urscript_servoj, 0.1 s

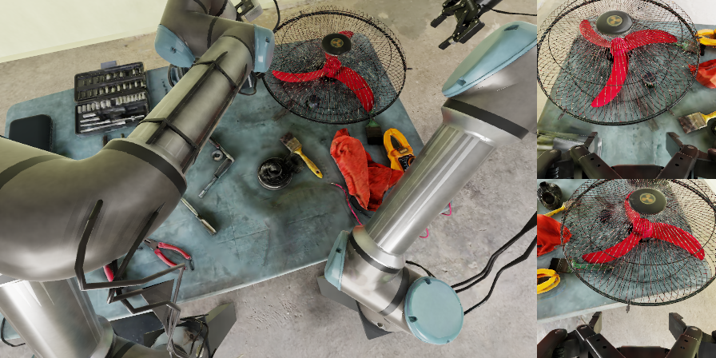R joints 43 -43 45 -77 -71 54, 666 -659 190, 8 40 -91, 97 -22 -1, 87. L joints 58 -53 69 -122 -109 -130, 701 -103 190, 4 -42 -91, -100 -10 0, 88. Camera 148 4 757, 33 -8 -94, -25 -97 0
servoj([0.7553, -0.7530, 0.7787, -1.3384, -1.2325, 0.9422]) # right
rq_move(2) # right
servoj([1.0110, -0.9228, 1.2071, -2.1303, -1.9083, -2.2704]) # left
rq_move(0) # left

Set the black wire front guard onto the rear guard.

servoj([0.7547, -0.7583, 0.7826, -1.3401, -1.2334, 0.9418]) # right
rq_move(1) # right
servoj([1.0113, -0.9191, 1.2059, -2.1321, -1.9077, -2.2698]) # left
